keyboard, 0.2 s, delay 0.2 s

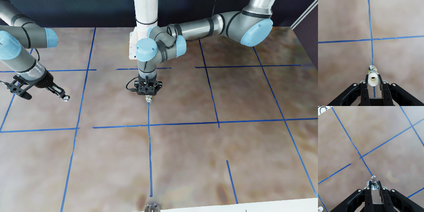R -447 637 343, 0 100 0, -88 0 48, 24. L -28 696 397, 0 100 0, -100 0 2, 33. Camera 805, 3 91 42, 100 -4 0

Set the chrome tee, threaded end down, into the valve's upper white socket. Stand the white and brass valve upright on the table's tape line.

R> x24 L> a1 f3 x33
